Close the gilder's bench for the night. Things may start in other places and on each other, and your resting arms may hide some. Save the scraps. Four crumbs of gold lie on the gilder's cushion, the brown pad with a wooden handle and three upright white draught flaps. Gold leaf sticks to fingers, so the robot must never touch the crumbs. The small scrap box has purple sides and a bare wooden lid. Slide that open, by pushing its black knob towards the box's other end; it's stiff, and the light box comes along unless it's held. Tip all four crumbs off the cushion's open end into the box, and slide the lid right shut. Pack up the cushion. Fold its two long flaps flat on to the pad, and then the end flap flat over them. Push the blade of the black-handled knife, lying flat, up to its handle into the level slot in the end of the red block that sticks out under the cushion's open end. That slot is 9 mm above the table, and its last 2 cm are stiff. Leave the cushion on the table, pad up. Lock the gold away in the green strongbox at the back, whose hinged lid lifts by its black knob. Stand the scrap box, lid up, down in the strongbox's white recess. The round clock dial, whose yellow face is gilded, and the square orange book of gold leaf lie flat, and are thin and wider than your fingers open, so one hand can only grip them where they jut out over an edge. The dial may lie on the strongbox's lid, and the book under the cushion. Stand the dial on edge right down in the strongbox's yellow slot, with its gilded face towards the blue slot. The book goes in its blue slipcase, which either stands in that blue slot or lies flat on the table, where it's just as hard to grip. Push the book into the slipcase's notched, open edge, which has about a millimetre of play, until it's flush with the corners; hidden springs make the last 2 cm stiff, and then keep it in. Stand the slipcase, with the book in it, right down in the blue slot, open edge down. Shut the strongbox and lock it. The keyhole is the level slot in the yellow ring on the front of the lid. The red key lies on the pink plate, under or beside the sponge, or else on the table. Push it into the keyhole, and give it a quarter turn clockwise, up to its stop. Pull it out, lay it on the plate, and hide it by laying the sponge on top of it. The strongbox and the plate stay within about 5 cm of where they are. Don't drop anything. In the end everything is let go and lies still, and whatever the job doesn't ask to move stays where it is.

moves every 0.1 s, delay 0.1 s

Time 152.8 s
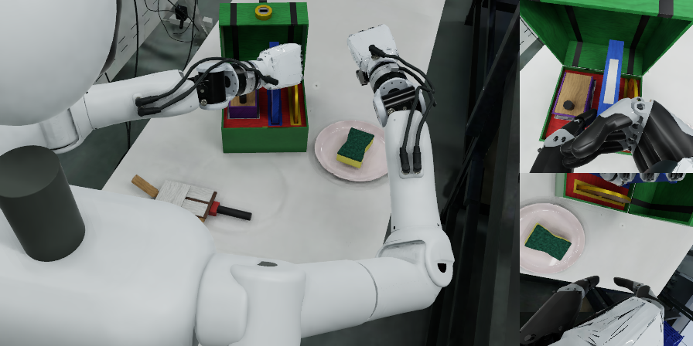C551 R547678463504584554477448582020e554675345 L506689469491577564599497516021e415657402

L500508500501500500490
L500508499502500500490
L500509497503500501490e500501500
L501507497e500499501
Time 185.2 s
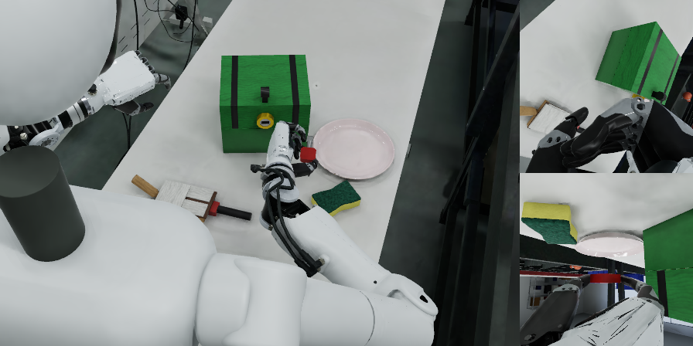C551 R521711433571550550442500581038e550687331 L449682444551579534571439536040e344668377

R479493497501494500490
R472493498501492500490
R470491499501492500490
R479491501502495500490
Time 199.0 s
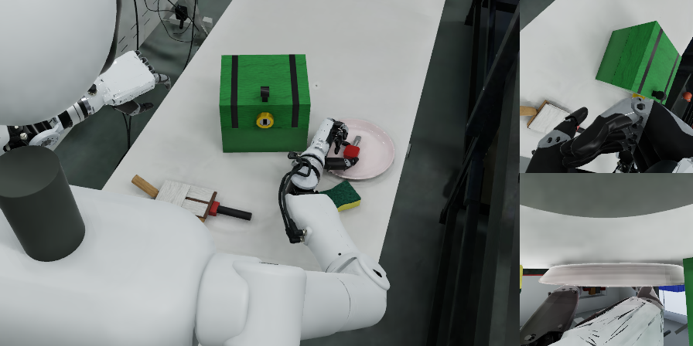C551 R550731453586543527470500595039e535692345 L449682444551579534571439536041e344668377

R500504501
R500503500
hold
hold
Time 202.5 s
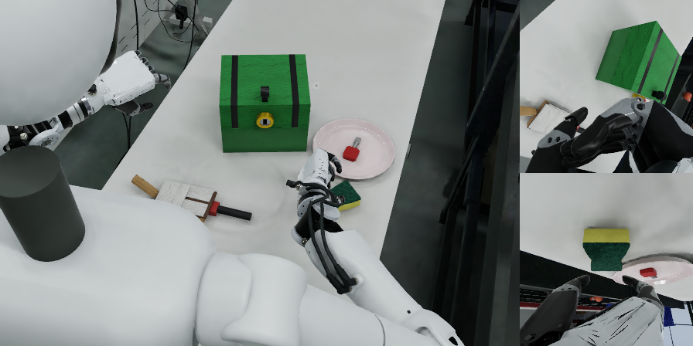C551 R536721418563570533454500589044e556685315 L449682444551579534571439536041e344668377

hold
R502506501500500500519
R502513501500500500519
R502517500500500500510
R501515499
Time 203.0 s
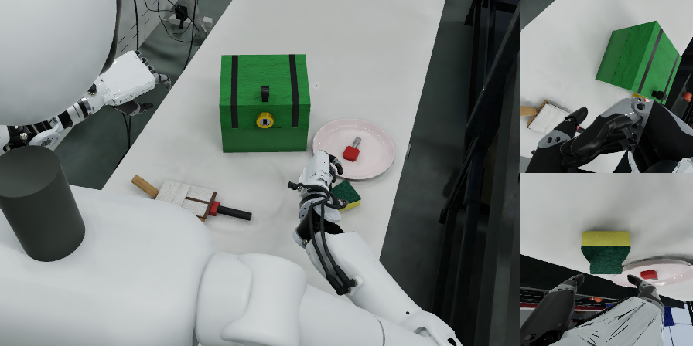C551 R537724419563570533454500589059e555685315 L449682444551579534571439536041e344668377

R501512499
R500508500
R500507500
R500507500
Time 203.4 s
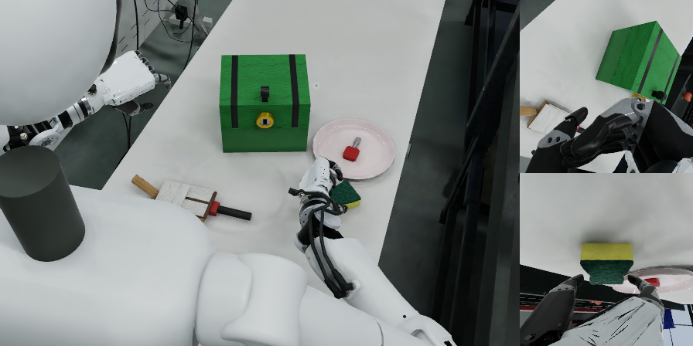C551 R538728419563570533454500589059e554686314 L449682444551579534571439536041e344668377

R500508500
R500508500
R500507500
R500506500
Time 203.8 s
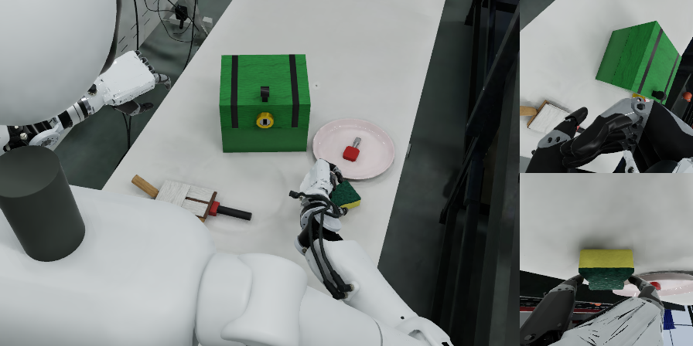C551 R538730419563570533454500589059e554687314 L449682444551579534571439536041e344668377

R500503500
hold
hold
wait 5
R499500499500500500474
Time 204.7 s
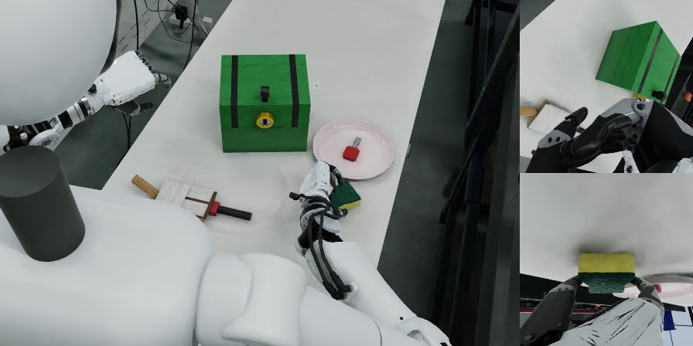C551 R538731419563570533454500589059e553687314 L449682444551579534571439536041e344668377

R499500499500500500474
R500500500500500500490
hold
hold
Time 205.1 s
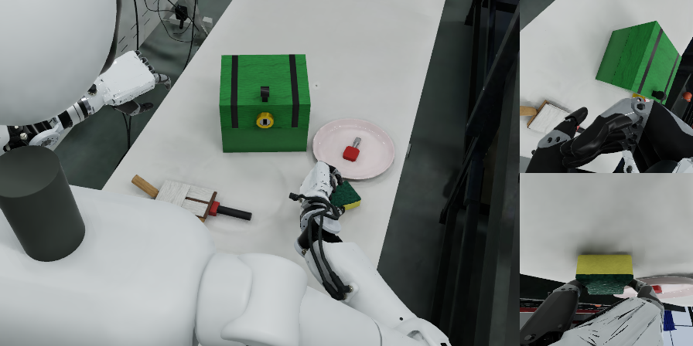C551 R538731419563570533454500589039e554687314 L449682444551579534571439536041e344668377

hold
R500487501
R500475501
R505474511501495500500
R508482519500490500500
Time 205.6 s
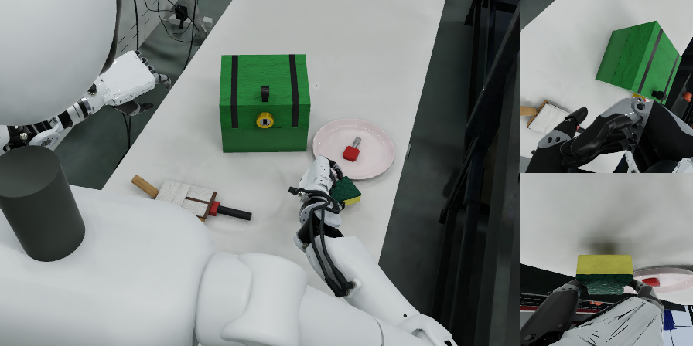C551 R537726419562571534452500588039e555685315 L449682444551579534571439536041e344668377

R516490527500487499500
R518495534501485499500
R516496523501491498500
R514496523501491499500
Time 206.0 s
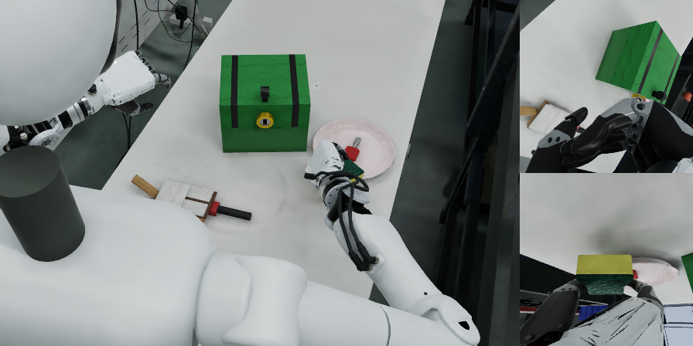C551 R540724429554572544437500578039e559680319 L449682444551579534571439536041e344668377

R513499530500486500500
R514496524501491499500
R514494526502491499500
R511499530500486500500
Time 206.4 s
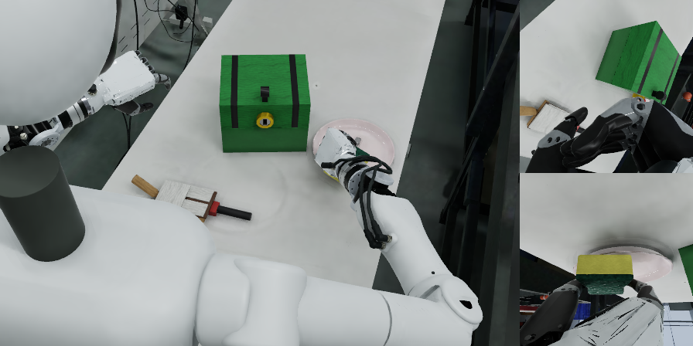C551 R544724439546571554424500565039e560676327 L449682444551579534571439536041e344668377

R512495525501491499500
R510492524502492500500
R508498522501490500500
R510495523501492500500
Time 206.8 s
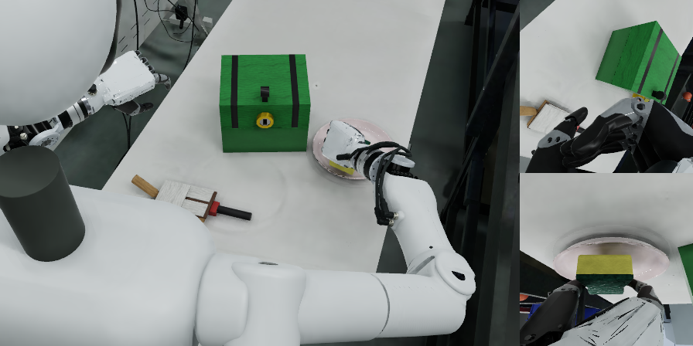C551 R548725447536571560414500552039e559673336 L449682444551579534571439536041e344668377

R506493520501494500500
R504497516501496500500
R502501512501496500500
R502503509500497500500
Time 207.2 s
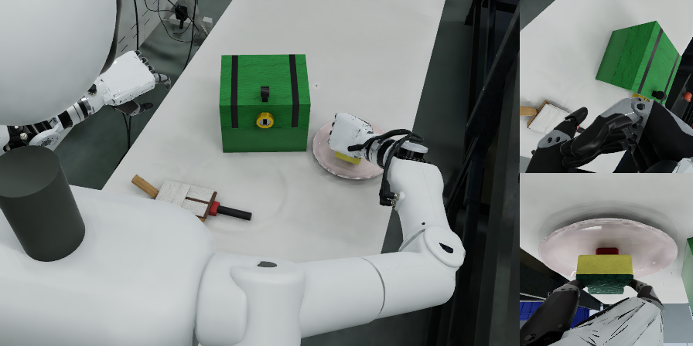C551 R550725453531571564410500544039e556671345 L449682444551579534571439536041e344668377

R502502508500498501500
R501501507
R500502504
R500504502
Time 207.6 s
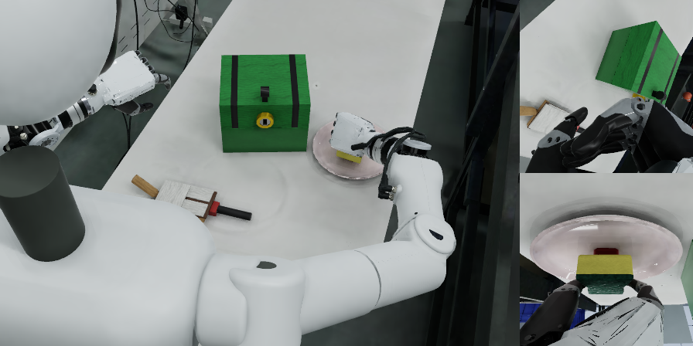C551 R551727456529571564409499541039e554670349 L449682444551579534571439536041e344668377

R500505500
R500503500
hold
hold
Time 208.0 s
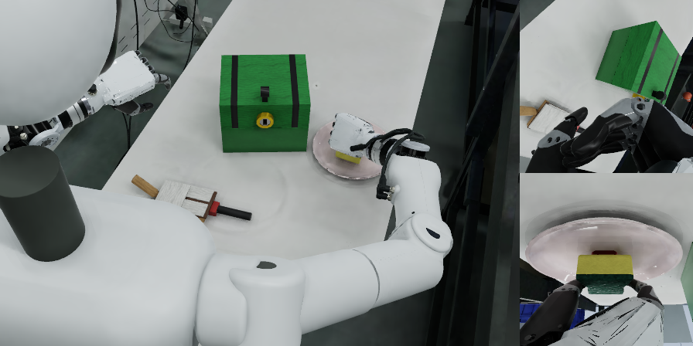C551 R551728456529571565409499541039e553671350 L449682444551579534571439536041e344668377

hold
R501501500500499499527
R501501500500499499527
R500499501500500500513
R500499501500500500505
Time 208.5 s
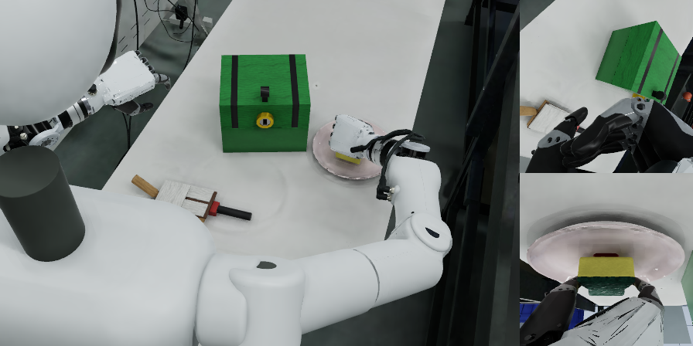C551 R551729456529571565409500541055e553671350 L449682444551579534571439536041e344668377

hold
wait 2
R499478496
R498457492
R499456477
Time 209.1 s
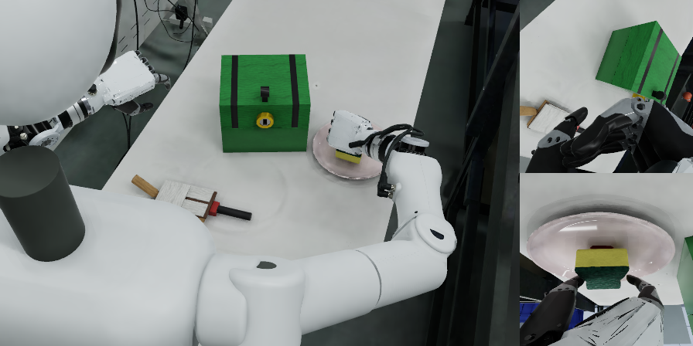C551 R549723456528571565409499541056e556669347 L449682444551579534571439536041e344668377

R497469462
R495478451
R495479448
R495480447e523469451
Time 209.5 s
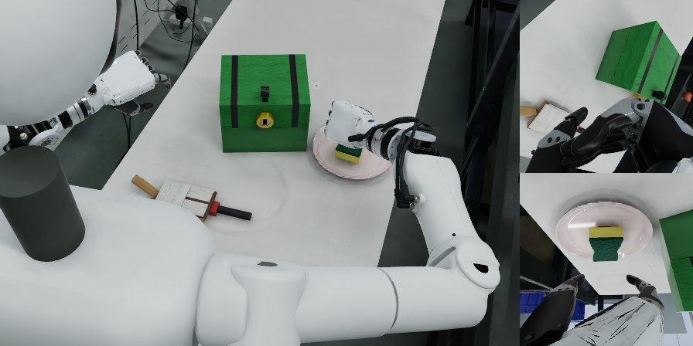C551 R545707443528570566409498541056e565664332 L449682444551579534571439536041e344668377

R494480447e520462453
R502487469
R506499488
R503503497
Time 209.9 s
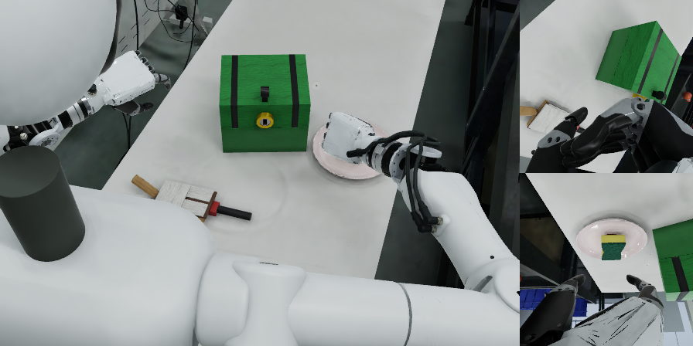C551 R543700428528570565409499541056e572654318 L449682444551579534571439536041e344668377

R501502498
R500502498
R500501498
hold
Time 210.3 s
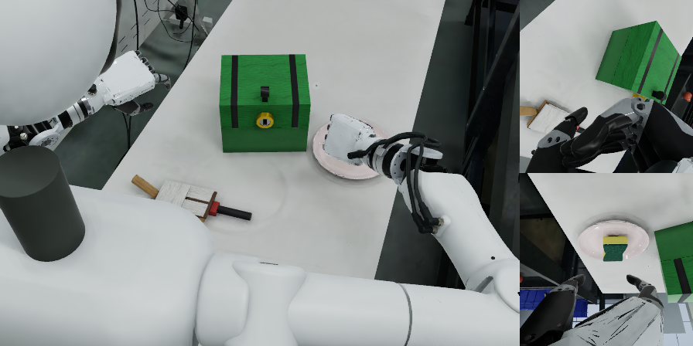C551 R543700427529571565409500541056e572654318 L449682444551579534571439536041e344668377

hold
hold
hold
hold
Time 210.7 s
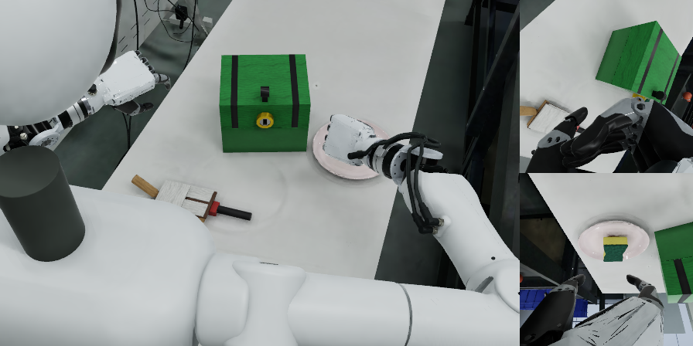C551 R543700427529571565409500541056e572654318 L449682444551579534571439536041e344668377

hold
hold
hold
hold
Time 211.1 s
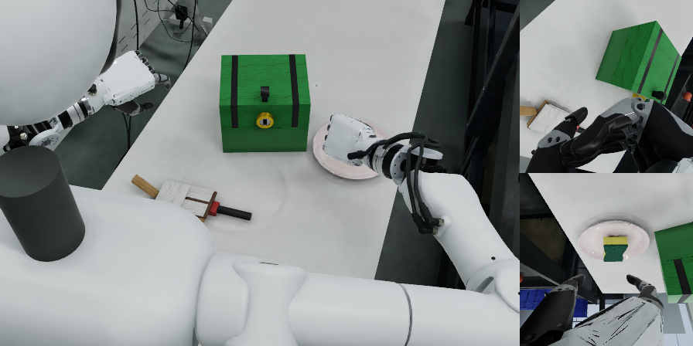C551 R543700427529571565409500541056e572654318 L449682444551579534571439536042e344668377

hold
hold
hold
hold
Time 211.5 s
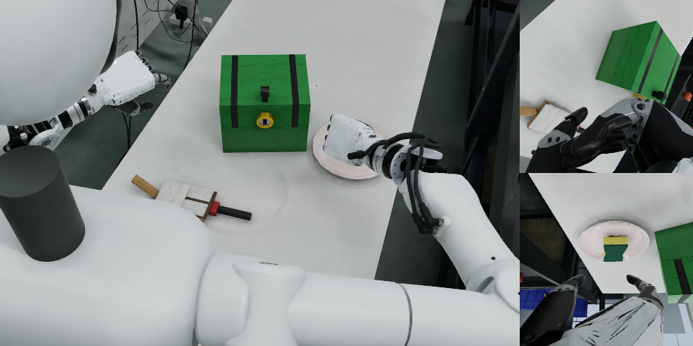C551 R543700427529571565409500541056e572654318 L449682444551579534571439536042e344668377

done
